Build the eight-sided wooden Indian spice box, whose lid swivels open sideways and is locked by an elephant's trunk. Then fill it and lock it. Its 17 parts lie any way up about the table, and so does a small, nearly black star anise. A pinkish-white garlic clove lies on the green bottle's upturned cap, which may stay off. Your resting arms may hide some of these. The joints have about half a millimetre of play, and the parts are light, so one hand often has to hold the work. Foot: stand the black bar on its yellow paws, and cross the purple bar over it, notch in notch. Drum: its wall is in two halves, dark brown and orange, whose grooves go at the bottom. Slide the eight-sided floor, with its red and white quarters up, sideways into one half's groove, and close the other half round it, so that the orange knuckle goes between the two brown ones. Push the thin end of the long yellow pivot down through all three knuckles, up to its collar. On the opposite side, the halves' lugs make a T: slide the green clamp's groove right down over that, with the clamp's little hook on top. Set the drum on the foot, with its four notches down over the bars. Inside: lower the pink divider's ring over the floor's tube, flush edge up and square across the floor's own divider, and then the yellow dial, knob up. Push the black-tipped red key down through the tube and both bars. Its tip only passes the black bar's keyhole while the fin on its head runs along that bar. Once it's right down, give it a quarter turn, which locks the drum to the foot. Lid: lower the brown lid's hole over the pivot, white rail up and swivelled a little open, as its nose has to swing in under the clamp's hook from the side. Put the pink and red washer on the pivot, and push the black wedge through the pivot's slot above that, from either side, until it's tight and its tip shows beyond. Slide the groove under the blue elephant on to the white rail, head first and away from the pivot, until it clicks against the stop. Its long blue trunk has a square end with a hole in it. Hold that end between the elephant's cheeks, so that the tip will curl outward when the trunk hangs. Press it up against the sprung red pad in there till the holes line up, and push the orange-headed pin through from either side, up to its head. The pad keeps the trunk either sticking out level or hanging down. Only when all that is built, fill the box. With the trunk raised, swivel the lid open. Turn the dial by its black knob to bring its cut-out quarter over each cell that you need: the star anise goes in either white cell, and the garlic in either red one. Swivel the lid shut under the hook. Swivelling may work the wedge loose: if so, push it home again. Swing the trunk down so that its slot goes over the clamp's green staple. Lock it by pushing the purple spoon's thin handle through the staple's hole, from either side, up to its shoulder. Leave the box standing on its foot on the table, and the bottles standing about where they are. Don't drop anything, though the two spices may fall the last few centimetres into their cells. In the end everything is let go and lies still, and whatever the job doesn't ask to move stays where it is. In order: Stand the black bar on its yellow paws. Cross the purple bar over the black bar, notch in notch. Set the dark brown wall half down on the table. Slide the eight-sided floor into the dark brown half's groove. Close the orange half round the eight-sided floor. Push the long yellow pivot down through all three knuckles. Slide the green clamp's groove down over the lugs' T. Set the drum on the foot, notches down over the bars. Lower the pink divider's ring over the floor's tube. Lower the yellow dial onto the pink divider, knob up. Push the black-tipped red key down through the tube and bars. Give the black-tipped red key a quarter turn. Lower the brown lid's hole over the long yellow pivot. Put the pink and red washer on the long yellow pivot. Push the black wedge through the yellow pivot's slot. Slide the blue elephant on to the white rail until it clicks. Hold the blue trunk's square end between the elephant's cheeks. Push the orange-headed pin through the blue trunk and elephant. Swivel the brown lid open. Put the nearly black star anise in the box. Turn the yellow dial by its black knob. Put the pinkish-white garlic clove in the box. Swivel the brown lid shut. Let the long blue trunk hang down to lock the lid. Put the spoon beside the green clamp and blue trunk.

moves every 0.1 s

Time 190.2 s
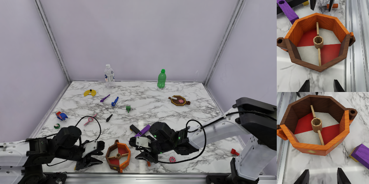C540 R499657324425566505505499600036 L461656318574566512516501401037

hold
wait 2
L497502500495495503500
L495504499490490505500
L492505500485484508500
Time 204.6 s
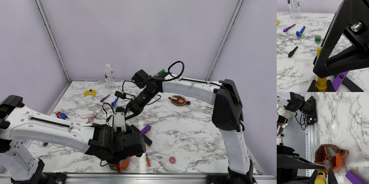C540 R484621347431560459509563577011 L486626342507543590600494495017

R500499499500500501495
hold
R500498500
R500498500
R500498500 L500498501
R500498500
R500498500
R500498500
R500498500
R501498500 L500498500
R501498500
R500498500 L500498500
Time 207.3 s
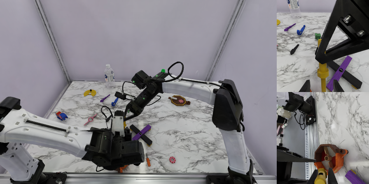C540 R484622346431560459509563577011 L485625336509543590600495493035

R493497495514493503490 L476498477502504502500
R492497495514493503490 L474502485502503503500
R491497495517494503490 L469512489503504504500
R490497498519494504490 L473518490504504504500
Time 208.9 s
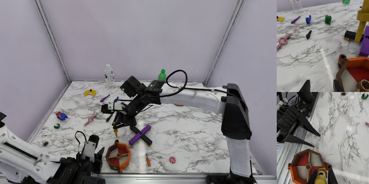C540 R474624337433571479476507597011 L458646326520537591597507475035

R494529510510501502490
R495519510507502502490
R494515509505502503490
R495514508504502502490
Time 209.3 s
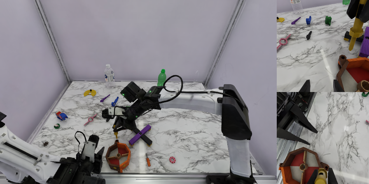C540 R474629338432571481476502597011 L458646326520537591597507475035

R496515507504502501490
R498516506503502501490
R498517506503502501490 L502499500
R498518506503502500490 L502499500
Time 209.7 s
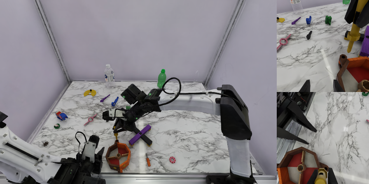C540 R474632338432571482476502597011 L458646326520537591597508475035

R498517506503502500490 L502499500
R497516506503502500490 L502498500
R498517506502502500490 L502499500
R498516506
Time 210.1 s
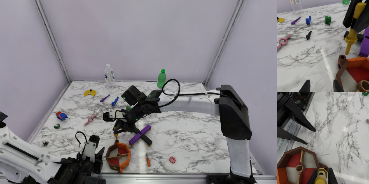C540 R474633338431570482475501597011 L459646326520537591597508475035

R498514506
R498513505
R498513505
R499514505
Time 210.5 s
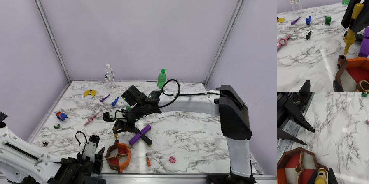C540 R474633338430570483476500597011 L459646326520537591597507475035

R499513504
R500512503
R499510502
R499509502
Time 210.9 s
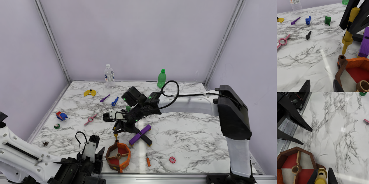C540 R473635339430570484477498597011 L459646325520537591597507475035

R500507501
R501504500
hold
hold
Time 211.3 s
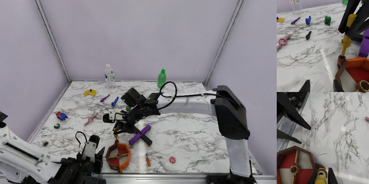C540 R473637339431571484477499597011 L459646325520537591597507475035

hold
R500503499
R500506499
R500506499
R500506500
R499505500
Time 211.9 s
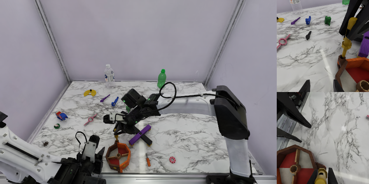C540 R474638339431571484477499597011 L459646325520537591597507475035

R499505500
R499506500
R499507500
R499506501
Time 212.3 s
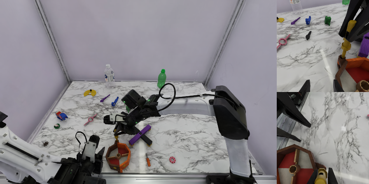C540 R474639339431571484477499597011 L459646325520537591597507475035

R499507500
R499507500
R499506500
R500505500
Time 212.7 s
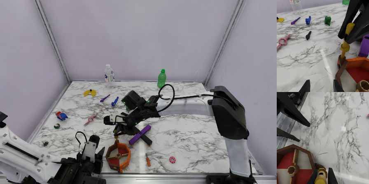C540 R473640339431571484477499597011 L459646325520537591597507475035

R500503500
R500503499
R500502499
R500502500
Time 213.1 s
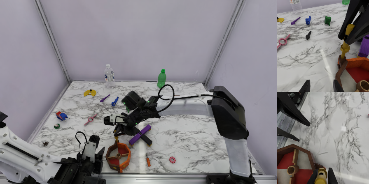C540 R473641339431571484477499597011 L459646325520537591597507475035

hold
hold
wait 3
R500503499
R500506500
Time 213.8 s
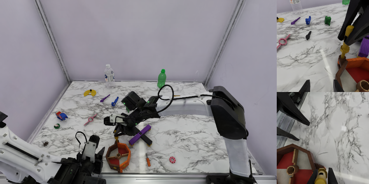C540 R473641339431571484477499597011 L459646325520537591597507475035

R500510500
R500511500
R499512500500501500490
R499511500
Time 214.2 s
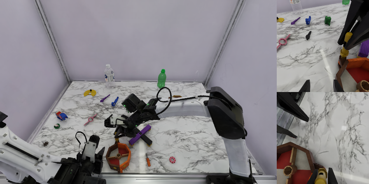C540 R474645339431571484477499597011 L459646325520537591597507475035

R499507500
R499506501
R499506501
R499506501
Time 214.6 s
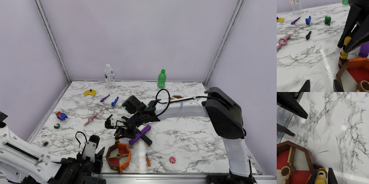C540 R474647339431571484477499597011 L459646325520537591597507475035

R499506501
R499505501
R499504501
R499505501
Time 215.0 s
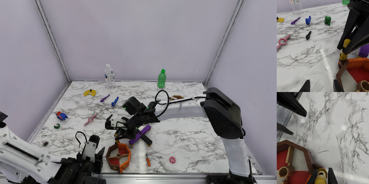C540 R474648339431571484478499597011 L459646325520537591597507475035

R500505501
R500505501
R500505501
R500505501
R500505501
R500505501
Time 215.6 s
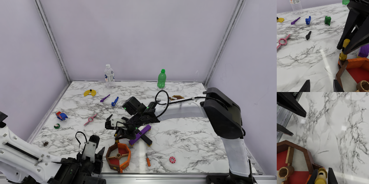C540 R474648339431570485478499597011 L459646325520537591597507475035

R500505501
R500505501
R501505501
R501504501
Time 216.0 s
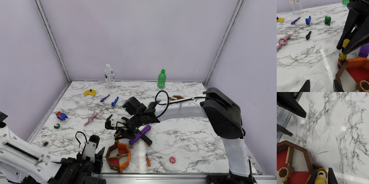C540 R473648339430570485478499597011 L459646325520537591597507475035

R501504501
R501504501
R501504500
R501504500499501499520
R501504500499501499520
R501504500499500499518
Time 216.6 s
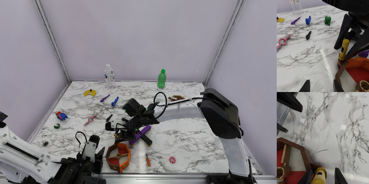C540 R473652340431571485478499598029 L459646325520537591597507475035

R500493499
R500489499
R500489499
R500490499
R501489499
R501489499
R501490499
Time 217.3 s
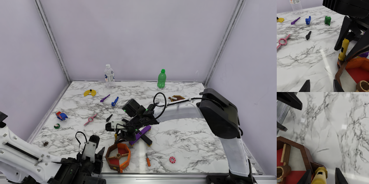C540 R474652339432571485478500598030 L459646325520537591597507475035

R500490499
R500489498
R500490498
R500490498
R499490499
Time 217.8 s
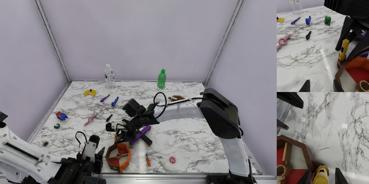C540 R474652339432572484478501598030 L459646325520537591597507475035

R498490500
R496490501
R496492501
R496494500
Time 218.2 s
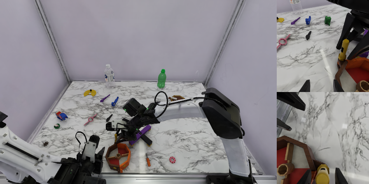C540 R475651339432572484478501598030 L459646325520537591597507475035

R496496500
R496496501
R497496501
R497496501
R497497501
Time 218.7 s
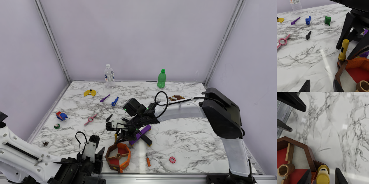C540 R474650339432571484478501598030 L459646325520537591597507475035

R497497501
R498498501
R499499501
hold
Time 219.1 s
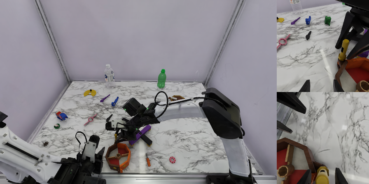C540 R474650339431571484478500598030 L459646325520537591597507475035

hold
R503495501
R507491503
R513486504501501500500
R520483506500502499500
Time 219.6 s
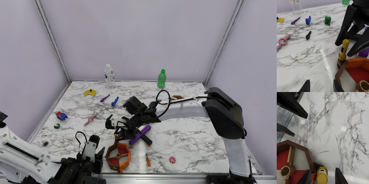C540 R474646339429569485478498597030 L459646325520537591597507475035

R531484513499507496500
R541490518497511493500
R541503516496511490500
R545510516494515488500
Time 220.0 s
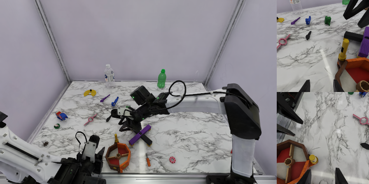C540 R480634345426567491484495599030 L459646325520537591597507475035

R547514518494518487500
R548516517493519486500
R551512520494521487500 L511494507496497502511
R552510521494522487500 L522489513493493503511
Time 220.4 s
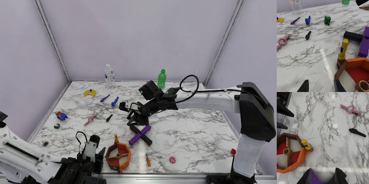C540 R490630351428569500499498600030 L460645326520537591597507476042

R550514517494521487500 L529486516491492503507
R550515515493521488500 L529486522489491504500
R550517513493521488500 L524489525488492507500
R552519512493521487500 L524488528487492508500
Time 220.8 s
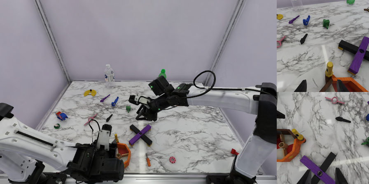C540 R501626356431572510515500599030 L471639333510545589599504486046

R541520509494517488500 L516492519490495507500
R541520508494517489500 L514495521489496506500
R544521507493518489500 L512497525488496506500
R551522508492520488500 L517495535487494505500
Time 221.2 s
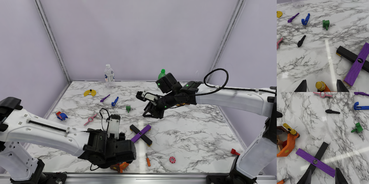C540 R510624359435574518528502596030 L477636340503554584599507492046

R543521507493517489500 L514496527490496503500
R542520505494517490500 L511500527490497503500
R544522503493517490500 L510504529489497503500
R551523503493520489500 L514504539488495502500
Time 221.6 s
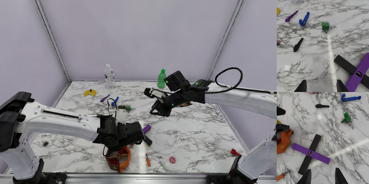C540 R519622361439575524540503592030 L482636350497560580600508498046

R542522503493517490500 L511503530490497501500
R542521502494517490500 L508505529491498500500
R543523501493518490500 L507507530490499500500
R551525500492520489500 L510507540490497498500
